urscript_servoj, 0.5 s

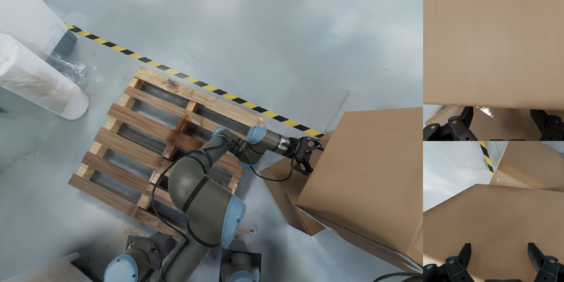R joints -163 -148 -31 -126 141 26, 290 -883 512, 62 57 -55, -78 55 -31, 88. L joints -118 -149 -84 8 22 50, 471 -487 383, -23 -94 -24, -96 26 -11, 88. Camera 302 -106 1326, 21 8 -97, 12 -99 -6
servoj([-2.8391, -2.5818, -0.5419, -2.1917, 2.4575, 0.4564]) # right
rq_move(0) # right
servoj([-2.0653, -2.5987, -1.4684, 0.1352, 0.3833, 0.8714]) # left
rq_move(0) # left

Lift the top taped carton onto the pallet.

servoj([-2.8330, -2.5602, -0.5542, -2.1968, 2.4635, 0.4629]) # right
servoj([-2.0633, -2.5710, -1.4756, 0.1117, 0.3679, 0.8870]) # left
